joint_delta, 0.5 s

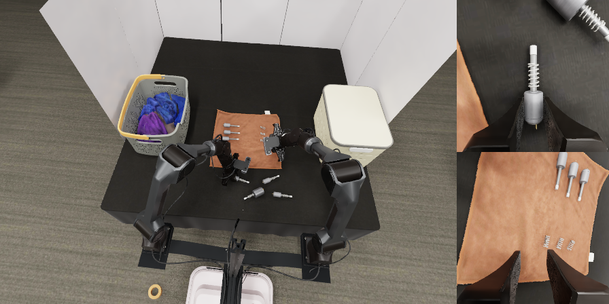R joints 19 111 -70 29 28 -113, 424 -124 103, 38 37 -85, 86 19 47, 29. L joints -33 123 -74 -25 44 90, 290 24 14, -11 -28 -95, -96 28 3, 21. Camera -198 22 1031, 52 3 -85, 7 -100 0

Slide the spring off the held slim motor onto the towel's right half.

R501500500500500501501 L559481389455584419489
